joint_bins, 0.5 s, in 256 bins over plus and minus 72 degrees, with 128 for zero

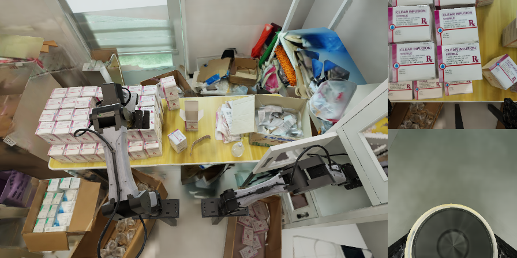R joints -80 138 96 0 -1 -1, 116 -765 24, 15 -73 -66, -98 -20 0, 57. L joints 11 76 100 -83 5 11, 278 197 322, 50 1 -87, -1 -100 -2, 94. Camera -135 -36 960, 50 1 -87, -2 -100 -2

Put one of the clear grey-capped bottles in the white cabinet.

128 130 127 130 128 128 137 128 128 128 128 128 128 255
